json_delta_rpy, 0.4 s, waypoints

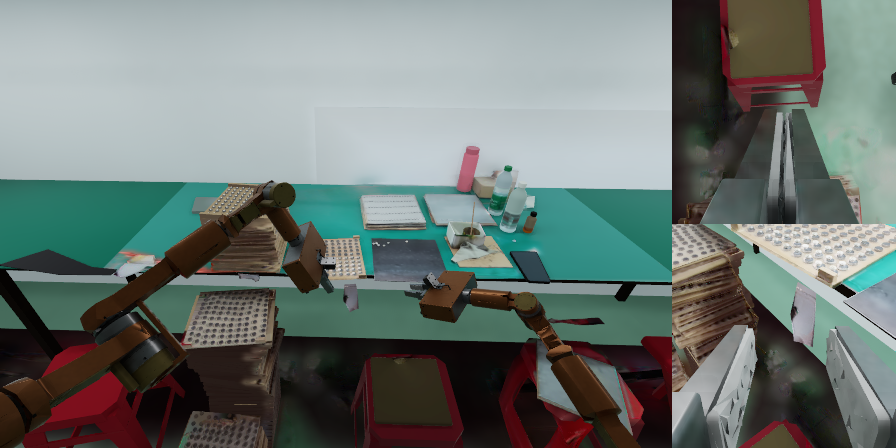R 812 -209 109, 57 71 -42, 78 -62 1, 23. L 740 21 186, -4 -47 -88, -100 8 1, 0. Base. Camera 158 0 742, 84 0 -54, 1 -100 0

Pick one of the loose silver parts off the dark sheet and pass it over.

{"right": {"grip": 0.26}, "left": {"position": {"x": -0.1, "y": -0.1, "z": 0.0}, "rotation": {"roll": 0.1, "pitch": 0.1, "yaw": -0.1}}, "base": {"forward": 19.6, "left": -2.2, "turn_left": 0.0}}
